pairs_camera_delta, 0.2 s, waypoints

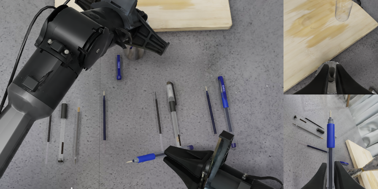R 50 102 612, -84 -40 38, 19 -86 -47, 9. L -8 -134 639, 32 -30 90, 84 53 -13, 7. Camera 718, 6 -30 -95

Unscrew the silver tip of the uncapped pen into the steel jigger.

R: position x=-1 y=+1 z=+0 rotation rx=+0.8 ry=+0.2 rz=+0.2 grip=-9 | L: position x=-2 y=+6 z=+21 rotation rx=-4.2 ry=-2.8 rz=+0.5 grip=-7
